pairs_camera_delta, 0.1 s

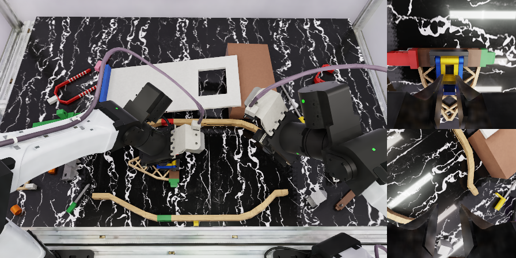R 168 30 620, -42 -10 90, 57 -80 18, 29. L -73 76 730, 48 39 78, 1 89 -46, 15. Camera 724, 1 -45 -89

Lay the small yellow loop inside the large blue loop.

R: position x=+0 y=+0 z=+0 rotation rx=+0.1 ry=+0.0 rz=+0.0 grip=+1 | L: position x=+0 y=+0 z=+0 grip=-13
